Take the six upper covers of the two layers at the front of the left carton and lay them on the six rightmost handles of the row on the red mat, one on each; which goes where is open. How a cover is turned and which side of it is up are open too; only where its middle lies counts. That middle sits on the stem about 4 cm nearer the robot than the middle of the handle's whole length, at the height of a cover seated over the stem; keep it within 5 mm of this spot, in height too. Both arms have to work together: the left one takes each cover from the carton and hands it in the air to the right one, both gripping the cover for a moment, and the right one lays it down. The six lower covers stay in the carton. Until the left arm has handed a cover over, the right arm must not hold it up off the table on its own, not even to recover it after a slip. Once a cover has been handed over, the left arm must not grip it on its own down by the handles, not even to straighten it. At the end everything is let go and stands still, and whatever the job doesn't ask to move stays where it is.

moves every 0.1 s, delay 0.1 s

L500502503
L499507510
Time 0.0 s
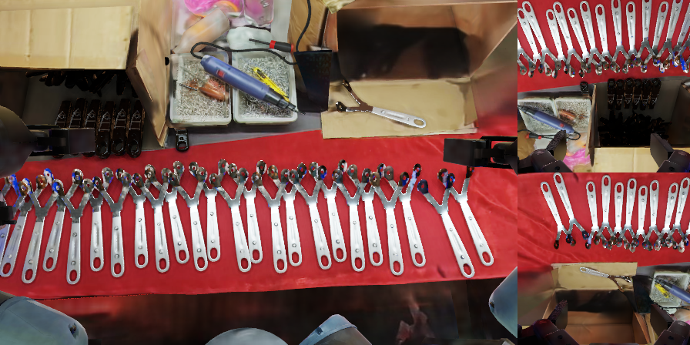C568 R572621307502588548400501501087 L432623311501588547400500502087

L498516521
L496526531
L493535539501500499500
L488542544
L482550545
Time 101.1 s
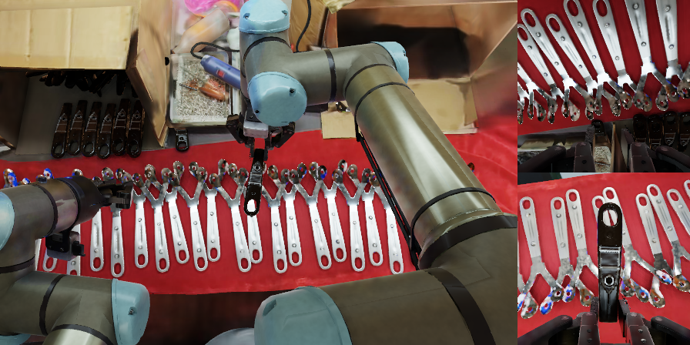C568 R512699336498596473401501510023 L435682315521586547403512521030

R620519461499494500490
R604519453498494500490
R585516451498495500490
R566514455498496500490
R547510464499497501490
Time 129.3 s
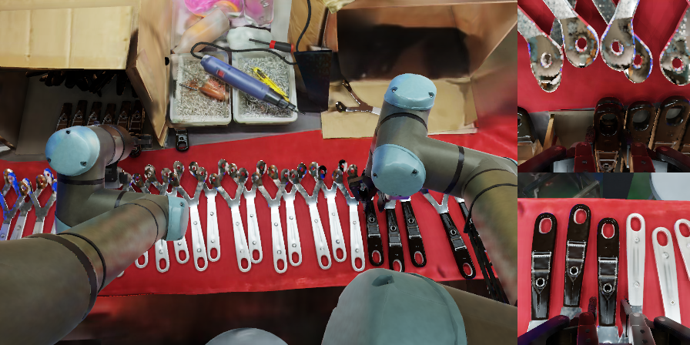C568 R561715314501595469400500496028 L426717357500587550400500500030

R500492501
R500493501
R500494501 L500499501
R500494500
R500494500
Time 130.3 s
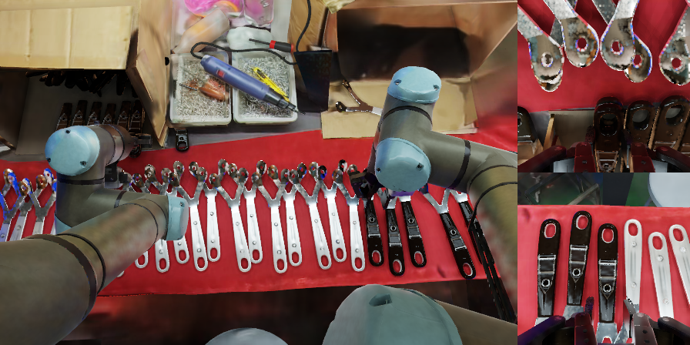C568 R561711314501595469400500496034 L426716357500587550400500500030

R500496501
R500496501
R500496501
R500496500
R500496500 L500500500
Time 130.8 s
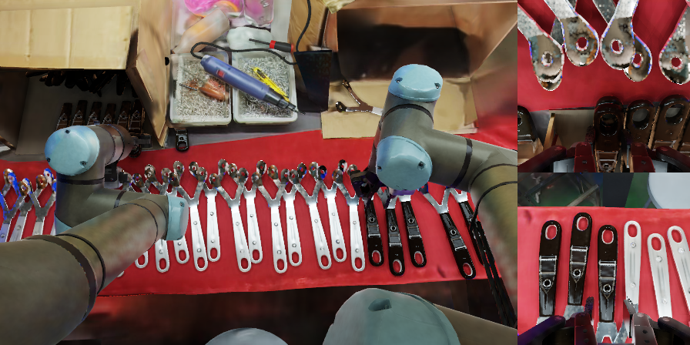C568 R561710314501595469400500496034 L426716357500587550400500500030

R500496501
R500496501
R500496501
R500497500
hold
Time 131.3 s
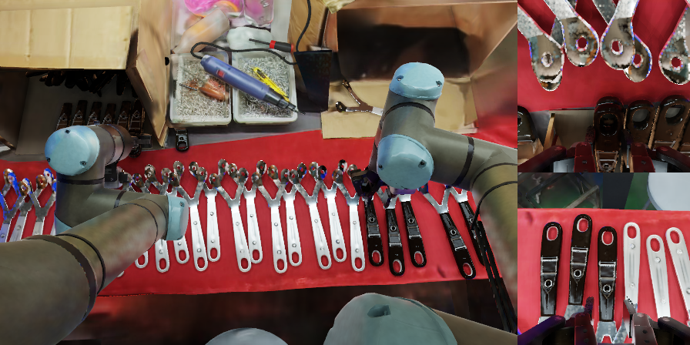C568 R561709314501595469400500496034 L426716357500587550400500500030

hold
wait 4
L500494500
L500489500
L498484499
L497485498
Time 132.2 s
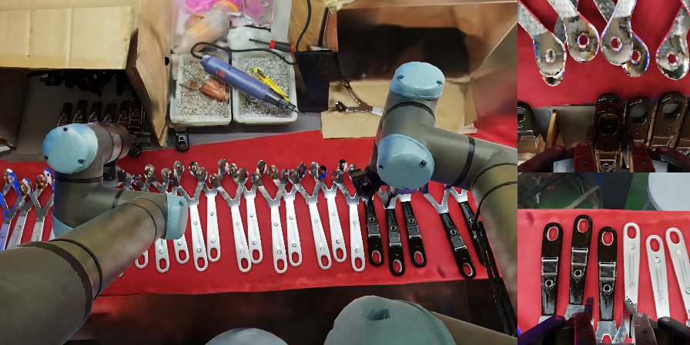C568 R561708314501595469400500496034 L426713356500587550400500500030

L495485497
L495486496
L493487495
L492488494
L494494495
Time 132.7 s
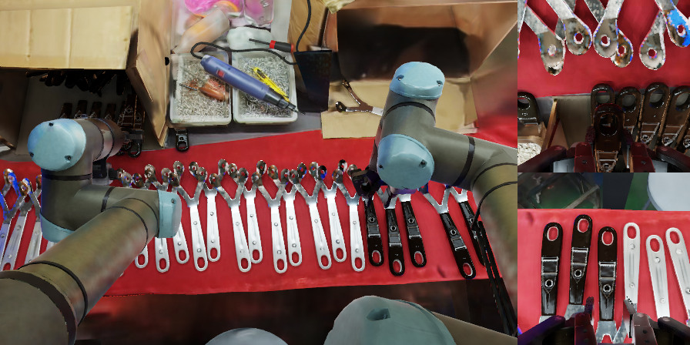C568 R561708314501595469400500496034 L424707355500587550400500500030

L497498497
hold
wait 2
L501498495
L505490485500502500490
L511479470500504500490
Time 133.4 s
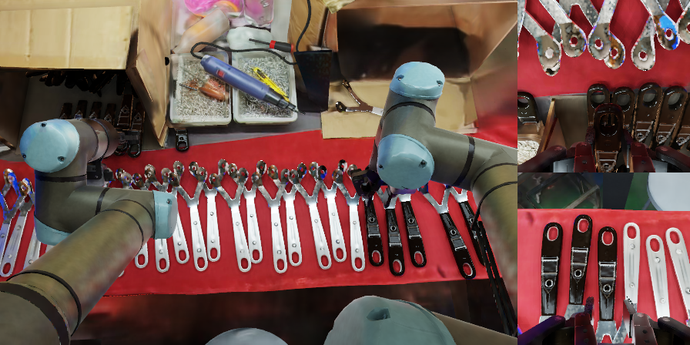C568 R561708314501595469400500496034 L423705352501587550400500501030

L516470454500506500490
L518469441500507500490
L518472432500507500490
L515480429500508500490
L512488430500508500490
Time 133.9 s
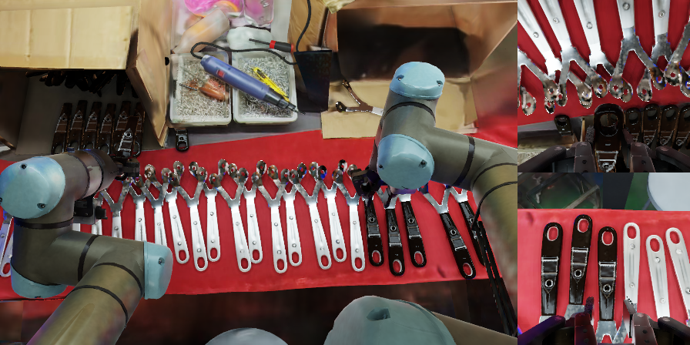C568 R561708314501595469400500496034 L431692326506587549401500511030

L508498435500507500490
L507504444500506500490
L504507458500505500490
L502506474500503500490
L501503489
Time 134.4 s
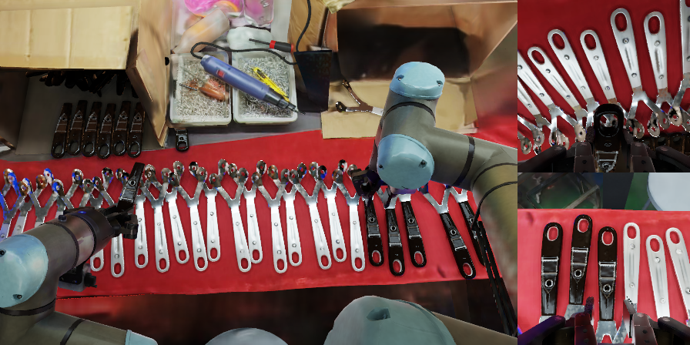C568 R561708314501595469400500496034 L433693304510587549402500520030

L501501497
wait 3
R496499503
R485497512501501500500
R467493525502503500500
R448490536502504499500
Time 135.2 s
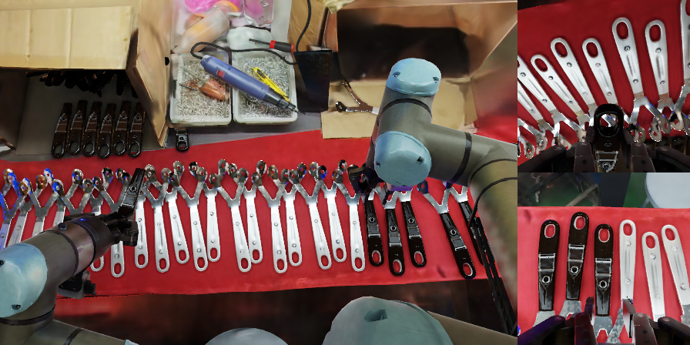C568 R558707317501595470400500497034 L434693303510587549402500520030

R429486542502505499500
R411484543502506500500
R394482540501507501500
R380481532501507501500
R370480520500507500500
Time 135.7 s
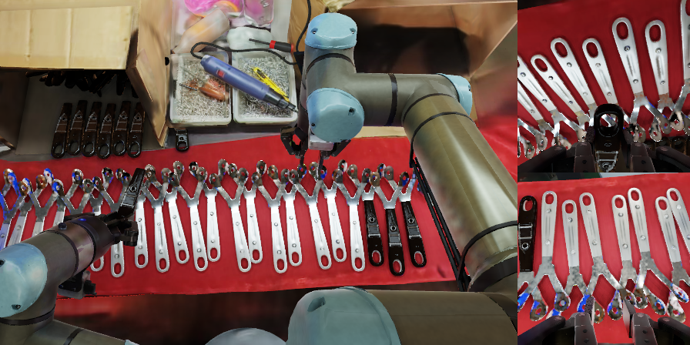C568 R515699337498596473400500507034 L434693303510587549402500520030

R365480505499507500500
R367481492498507500500
R374483481497506501500
R388486473497506500500
R406489470497505500500
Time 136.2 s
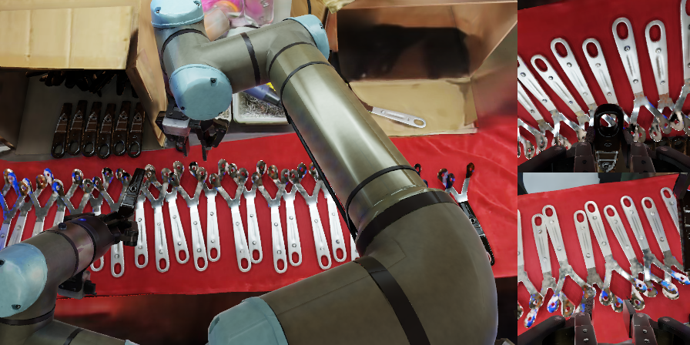C568 R462691334495596471401500516034 L434693303510587549402500520030

R430492472498504499500
R456495481
R481499491
R495501498
hold
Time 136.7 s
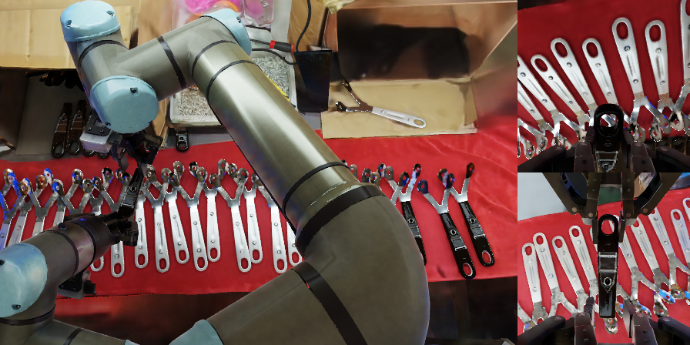C568 R438687325494595470402501520034 L434693303510587549402500520030

hold
R500502500
R500502500
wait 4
L500497500
L500494501
L500491501
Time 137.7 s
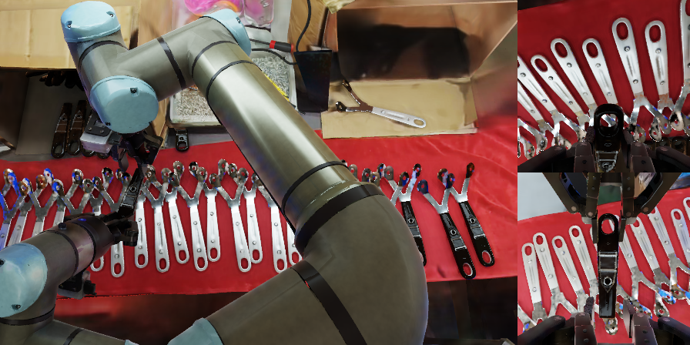C568 R438688325495595469402501520034 L434693303510587548402500520030

L501491502
L500490501
L500490501
L500491500
L500493500
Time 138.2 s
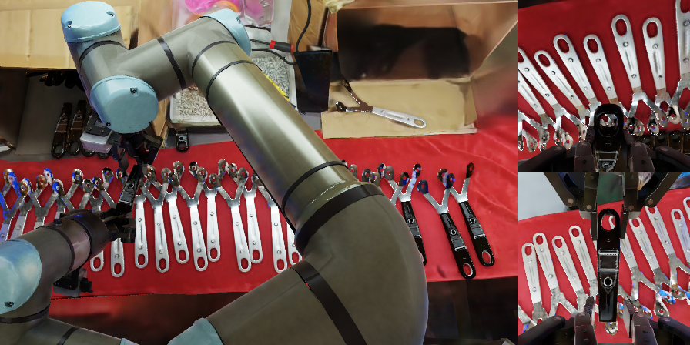C568 R438688325495595469402501520034 L434689303510587548402500520030

L500495500
L500497500
hold
hold
R500500500500500500466
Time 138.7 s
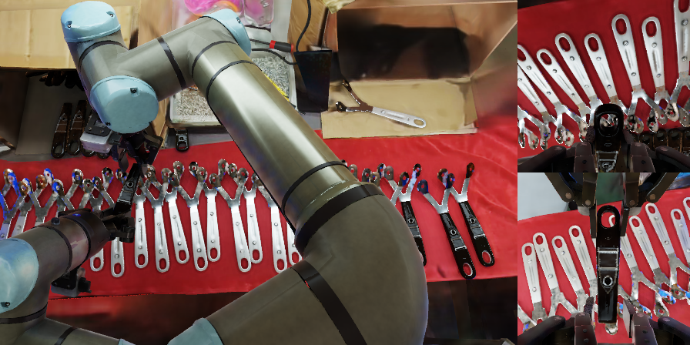C568 R438688325494595469402501520034 L434688303510587548402500520030

R500500500500500500466
R500500500500500500468
R500500500500500500476
R500500500500500500476
R500500500500500500476
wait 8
L500500500500500500514
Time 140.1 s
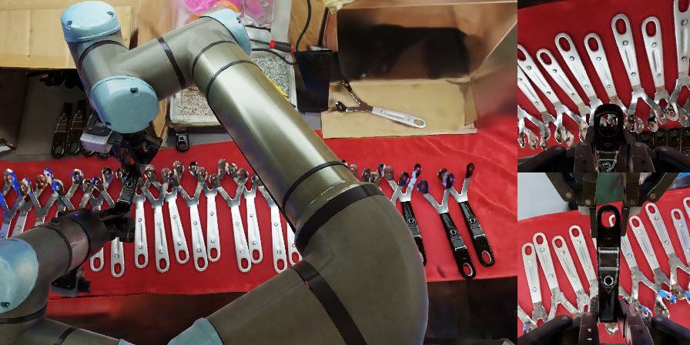C568 R438688325495595469402501520024 L434687303510587548402500520030

L500500500500500500508
L500499500500500500508
L499499500
L498494497
L498489494
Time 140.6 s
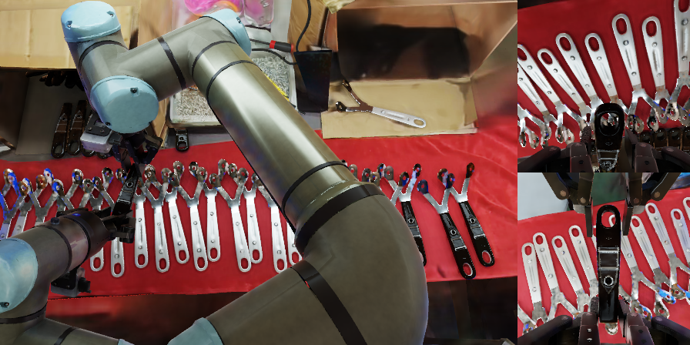C568 R438688325494595469402501520024 L434687303511587548402501520038

L498490495
L498491495
L498490494
L498491495
L499496498
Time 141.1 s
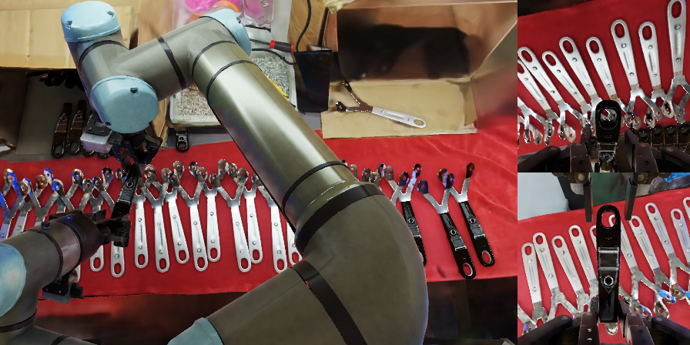C568 R438688325494595469402501520024 L433682300511587548402501521038

hold
hold
R508501503
R531505510501499500490
R563510519501497500490
R595514524502495501490
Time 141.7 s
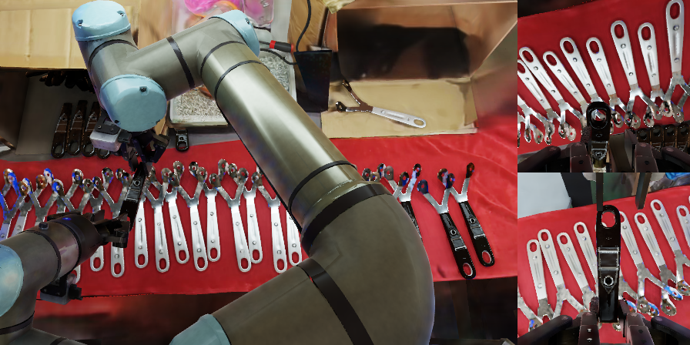C568 R448690328495595470402501519024 L433682300510587549402500520038

R618519520502494500490
R634522509502493500490
R640524495502493500490
R637525479501492500490
R625525466500493500490
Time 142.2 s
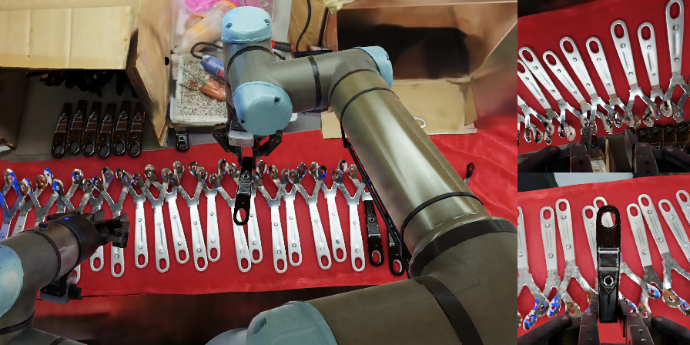C568 R506700331498596472400500509024 L433682300510587549402500520038

R608523457498493500490
R587520455498495500490
R563516460499495500490
R537510474
R516504488
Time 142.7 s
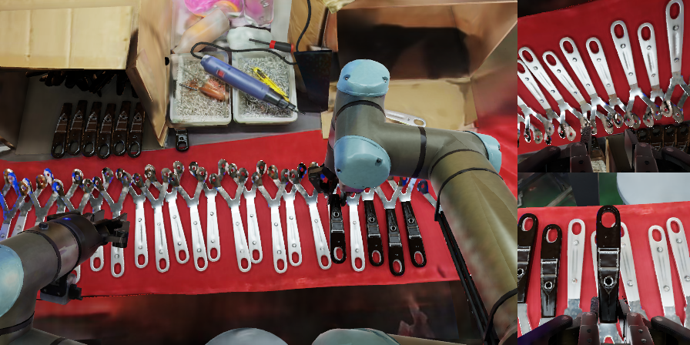C568 R541709314500595469400500501024 L433682300510587549402500520038

R504500497
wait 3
R504504500
R509508500
R512512500
R512512500
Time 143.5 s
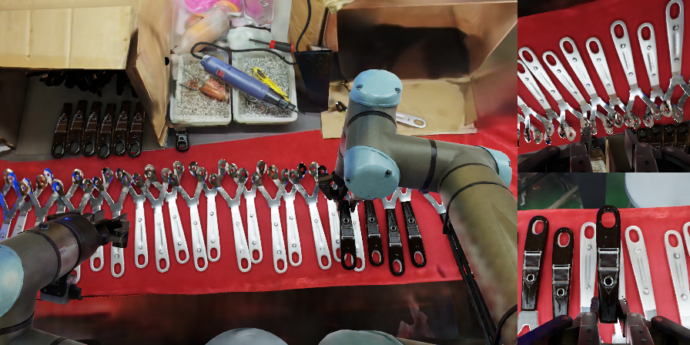C568 R546711313500595470400500500024 L433682300510587549402500520038

R511512500
R512512500
R512512500
R512512500
R507510500
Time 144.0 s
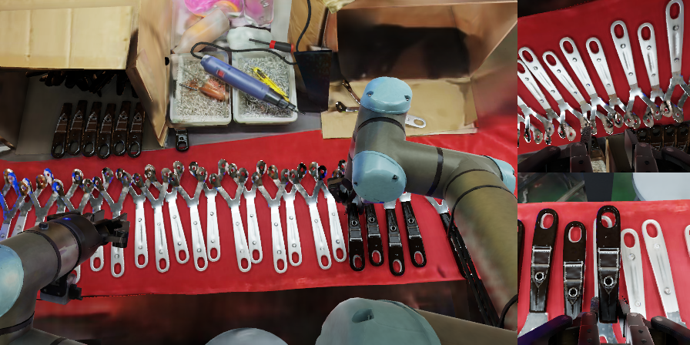C568 R551716313500595470400500500024 L433682300510587549402500520038

R503509499
R500507499
R500507499
R500506500
R500505500
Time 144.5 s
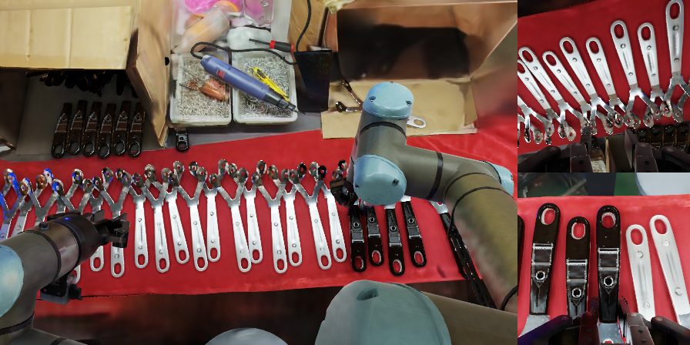C568 R552719313500595470400500500024 L433682300510587549402500520038

R500503500499501500514
hold
hold
R500500501500500500496
R500500501500500500489
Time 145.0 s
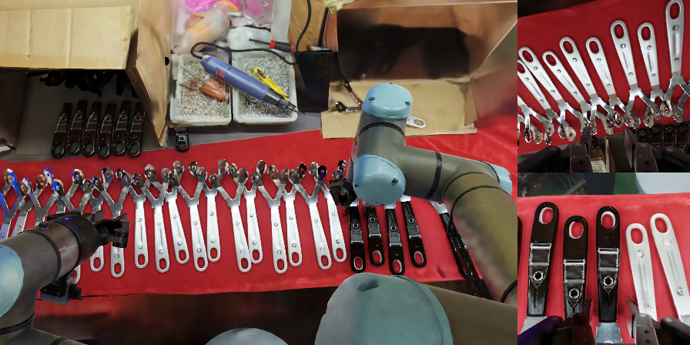C568 R552720312500595469400500501037 L433682300510587549402500520038

R500500500500500500490
hold
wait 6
R500495500
R500489500
R500484501
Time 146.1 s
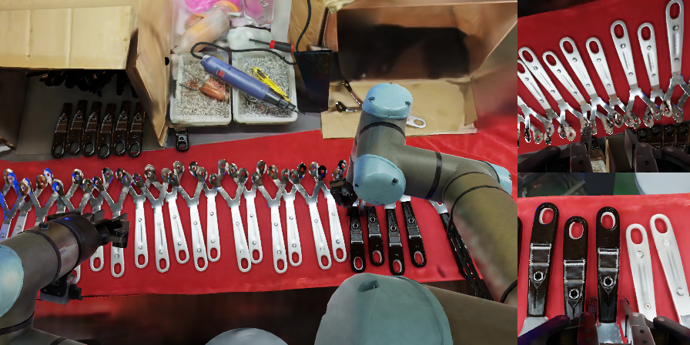C568 R552719312500595469400500501027 L433682300510587549402500520038

R500483502
R500489501
R500488501
R500487501
R500483501500500500507
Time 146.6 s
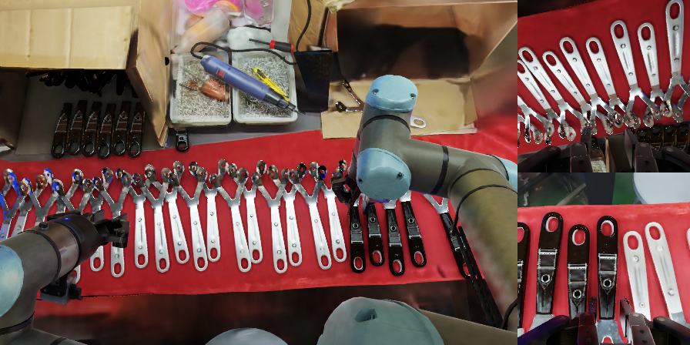C568 R552714312500595469400500501027 L433682300510587549402500520038

R500483501500500500507
R500489501500500500507
R500494501
hold
hold
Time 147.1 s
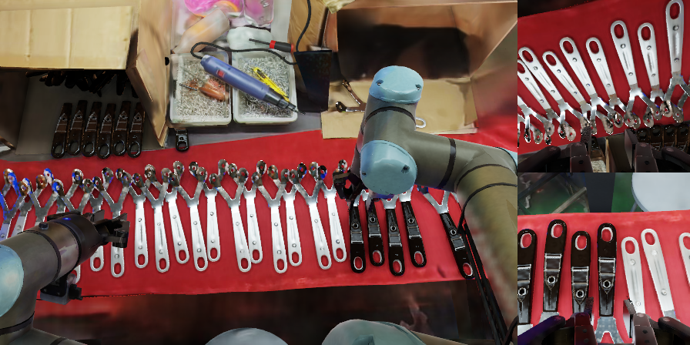C568 R552709312500595469400500501034 L433682300510587549402500520038

R510486504
R532454508
R551425508
R547428503501501500500
R525461500
R507489499
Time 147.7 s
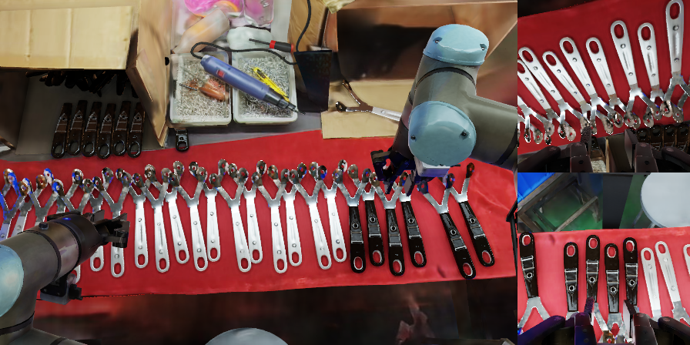C568 R567687314500595469400500501034 L433682300510587549402500520038

hold
hold
hold
hold
hold
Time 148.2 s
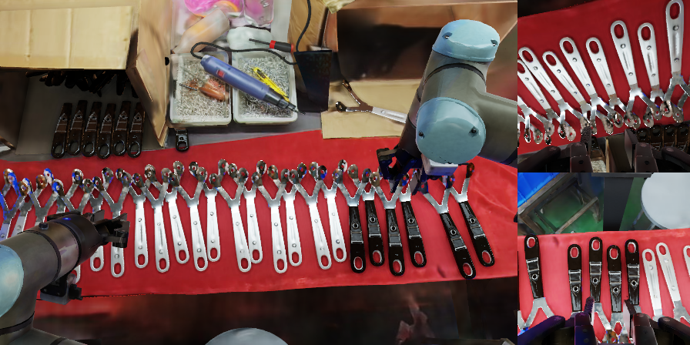C568 R568685314499595469400500502034 L433682300510587549402500520038

hold
hold
hold
hold
hold
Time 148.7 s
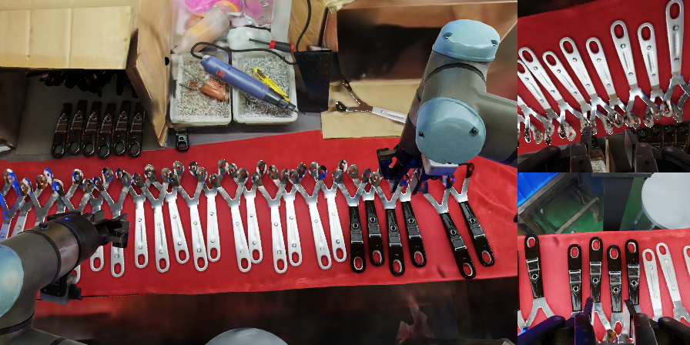C568 R568685314500595469400500502034 L433682300510587549402500520038

hold
hold
hold
hold
hold
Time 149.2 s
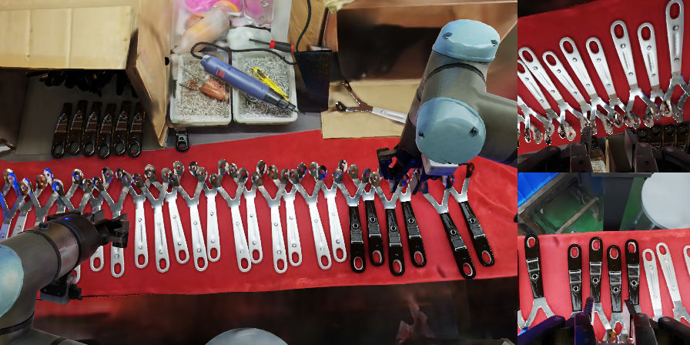C568 R568685314500595469400500502034 L433682300510587549402500520038

done
